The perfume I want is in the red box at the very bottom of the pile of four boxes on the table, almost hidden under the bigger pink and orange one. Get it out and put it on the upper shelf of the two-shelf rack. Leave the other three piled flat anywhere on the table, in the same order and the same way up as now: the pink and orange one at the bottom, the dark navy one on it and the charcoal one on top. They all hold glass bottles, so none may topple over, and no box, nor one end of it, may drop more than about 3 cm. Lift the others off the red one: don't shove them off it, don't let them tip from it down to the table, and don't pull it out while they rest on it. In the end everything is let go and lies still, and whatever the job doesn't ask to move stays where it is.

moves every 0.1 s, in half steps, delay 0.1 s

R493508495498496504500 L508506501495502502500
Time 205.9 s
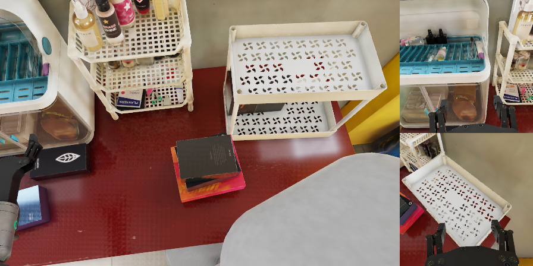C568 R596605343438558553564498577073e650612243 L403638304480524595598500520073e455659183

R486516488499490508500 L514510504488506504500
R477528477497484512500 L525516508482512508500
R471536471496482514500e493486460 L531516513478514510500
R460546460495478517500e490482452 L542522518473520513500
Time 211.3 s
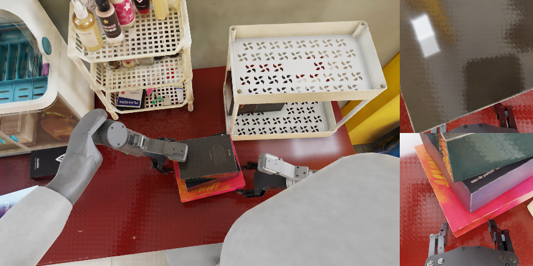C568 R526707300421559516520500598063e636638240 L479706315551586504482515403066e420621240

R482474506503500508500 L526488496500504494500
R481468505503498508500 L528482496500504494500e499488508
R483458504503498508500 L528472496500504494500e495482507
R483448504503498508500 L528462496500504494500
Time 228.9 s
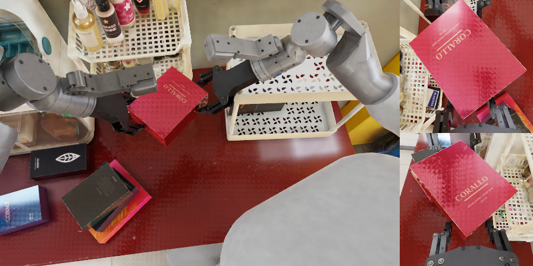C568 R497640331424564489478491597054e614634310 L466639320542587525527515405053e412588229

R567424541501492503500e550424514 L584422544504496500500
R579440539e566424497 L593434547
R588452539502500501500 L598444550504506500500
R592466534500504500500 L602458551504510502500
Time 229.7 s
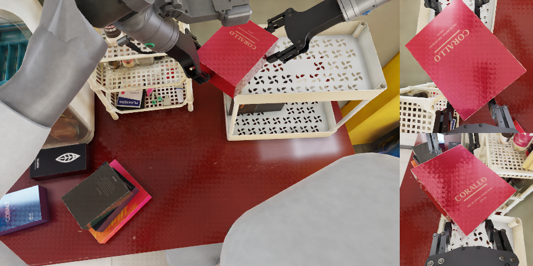C568 R533621350422562492482490598054e637606302 L502622339542587525523516404054e432576258

R598522526497512497500 L606506553501518498500
R596538525495514496500e517320433 L605518550501516498500
R600548524496514494500 L607526549501518498500
R580552520496512498500 L590538544501514498500
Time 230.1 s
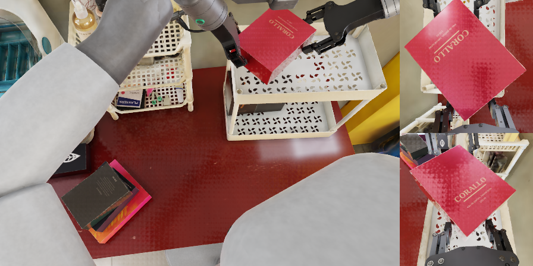C568 R553625357422563500492490599054e645577289 L522625350545587519512516402054e449576270

R563552520497510501500 L576548540501510498500
R532560507 L545560521501506498500
R505566498 L521566507
R490560492 L509558499
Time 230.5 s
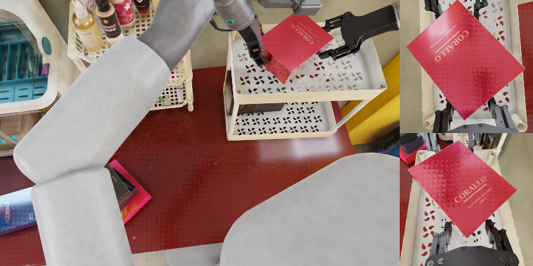C568 R565636362423564505499490600054e646574286 L533636356546587517506516401054e461581277

R489550491 L508548497
R489536491 L507536499
R489530491 L508528497
R490522492 L507520499
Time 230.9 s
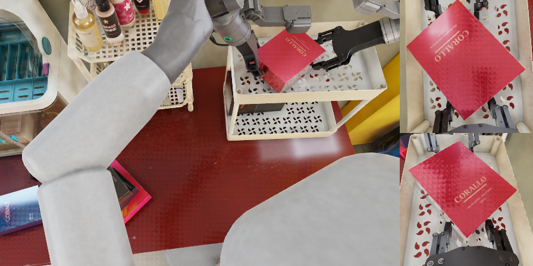C568 R565646362423564505499491600054e646577289 L533645356546587517506516401054e460586278

R490518492 L507514499
R490510492 L507506499
R491506490 L510502498
R491504490 L510500498
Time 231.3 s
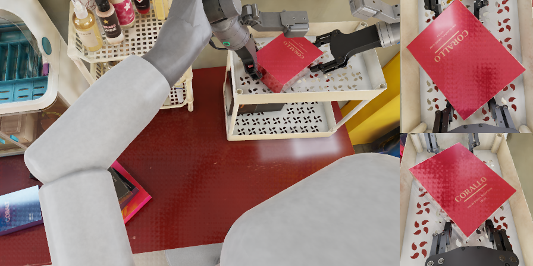C568 R565648362423563505499490600054e646579289 L533648356546587517507516401054e460588278

R491504490 L510500498
R491504490 L510500498
R491504490 L510500498
R491504490 L510500498
R491504490 L510500498
R491504490 L510500498
R491504490 L510500498
R491504490 L510500498
R491504490 L510500498
R491504490 L510500498
R497506492 L501500503
R500508494 L491500505502500501500
R509508493498500499500 L484500506
R516508494 L475500507
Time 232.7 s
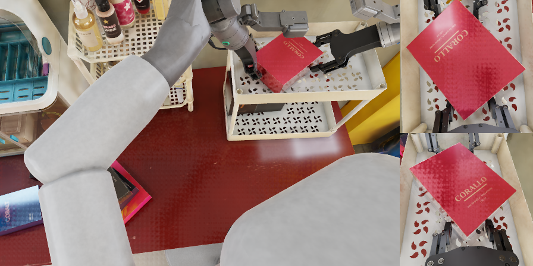C568 R565648362422563505498490599054e646579289 L533648356546587517506516401054e460588278

R525496493498500499505 L472486504502498501506
R528484494498500499506 L472472499500498500506
R537470500501500498516 L476456494500498500517
R539462499500500500513 L477448493500498500513
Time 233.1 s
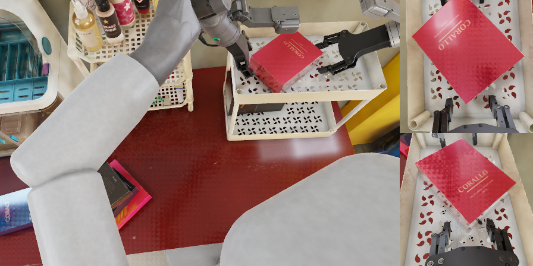C568 R570646360423563504498492600060e645575287 L528644356546587518507516402060e457586277

R543458501500500500509 L478440491500500500510
R543456501 L476438490
R537460500 L480442492
R532466500 L482450492
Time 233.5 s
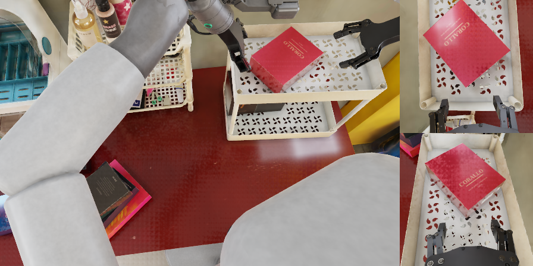C568 R578637360422563503498492600072e645570284 L523633354546587517507516402072e454580274

R526474500 L487462495e495466487
R521480502 L489470495e496468488
R511490500 L487484501
R504498500 L493494501
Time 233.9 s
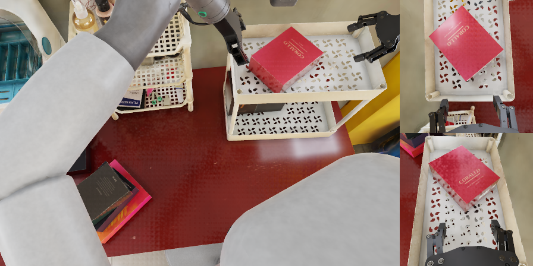C568 R583632360423563504498492600072e645568282 L521626353546587518507516402072e453574272

hold
hold
hold
hold
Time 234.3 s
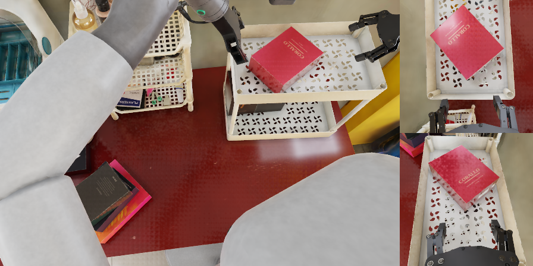C568 R583632360423563504498492600072e645567282 L521626353546587518507516402072e453574272

hold
hold
hold
hold
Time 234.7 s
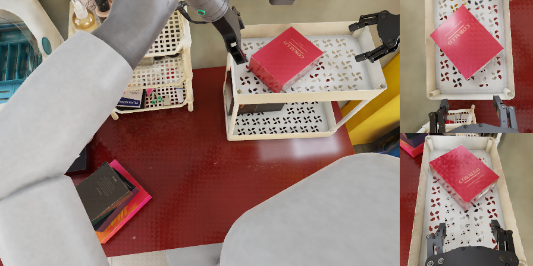C568 R583632360423563504498492600072e645567282 L521626353546587518507516402072e453574272

hold
hold
hold
hold
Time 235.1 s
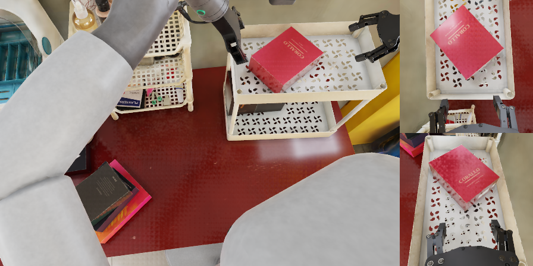C568 R583632360423563504498492600072e645567282 L521626353546587518507516402072e453574272

done
